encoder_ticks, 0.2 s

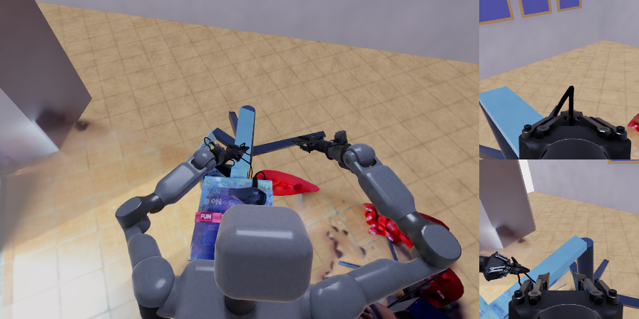R joints 38 23 -72 88 92 -28 -20, 667 -214 225, 62 61 -50, 63 -76 -15, 40. L joints 0 -58 40 -71 -54 20 11, 721 -3 72, 64 -65 -42, -73 -68 -6, 5. Camera -108 -5 1193, 56 3 -83, 5 -100 0
2477,2304,1225,3050,3092,1735,1817,40,2050,1385,2505,1240,1439,2279,2176,5

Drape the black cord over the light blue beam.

2477,2304,1225,3050,3092,1735,1817,40,2044,1414,2510,1241,1454,2267,2196,0
